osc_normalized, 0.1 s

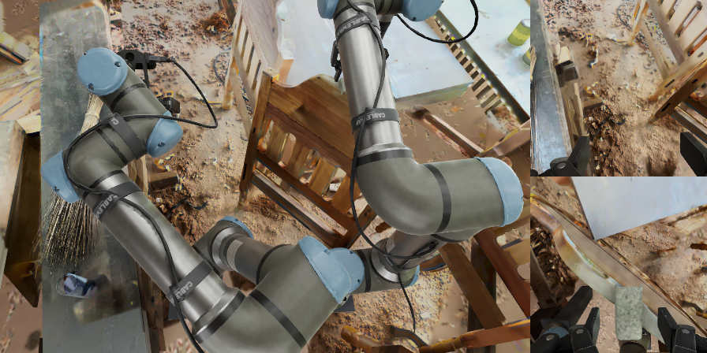R 458 -249 225, -16 15 -98, -8 -99 -14, 61. L 374 264 210, 48 1 -88, -2 -100 -2, 88. Camera -187 12 870, 48 -3 -88, -4 -100 2

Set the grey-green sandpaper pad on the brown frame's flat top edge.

[0.026, -0.024, 0.144, 0.000, 0.000, 0.000, -1.00, 0.000, 0.000, 0.000, 0.000, 0.000, 0.000, -1.00]
